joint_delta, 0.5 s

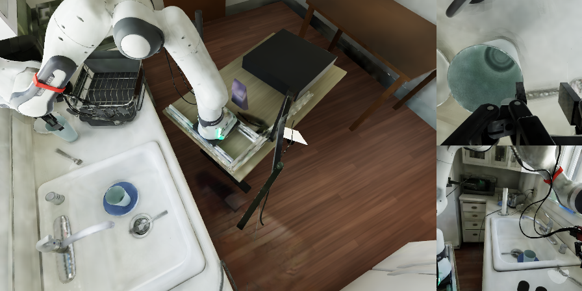R joints -26 21 -9 -103 -3 129 -35, 537 -387 168, 1 -12 -99, -6 99 -12, 37. Camera 408 464 904, -34 -34 -87, -71 71 0

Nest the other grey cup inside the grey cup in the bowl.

R498523496524498503502500
